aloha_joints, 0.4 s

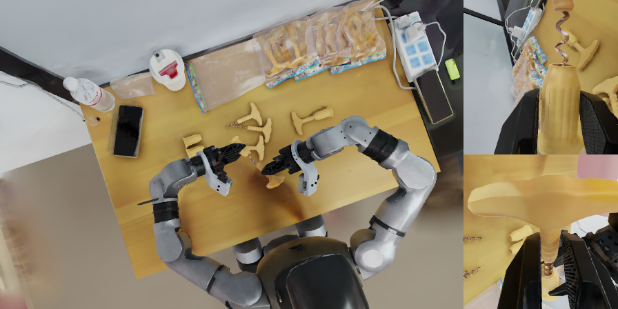R joints -106 -65 94 5 9 -58 26, 236 -1 222, -12 77 -63, -1 63 77, 12. L joints -68 56 -58 36 -22 -66 -50, 301 42 196, 5 -94 -34, -41 29 -86, 24. Camera 271 85 978, 4 -2 -100, -33 -94 1
[-1.178, 0.969, -1.007, 0.628, -0.391, -1.152, -0.870, 0.30, -1.849, -1.132, 1.636, 0.095, 0.153, -1.005, 0.461, 0.15]

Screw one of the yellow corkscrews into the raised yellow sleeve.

[-1.161, 1.015, -1.004, 0.513, -0.353, -1.082, -0.815, 0.00, -1.836, -1.085, 1.633, 0.168, 0.140, -1.032, 0.456, 0.00]
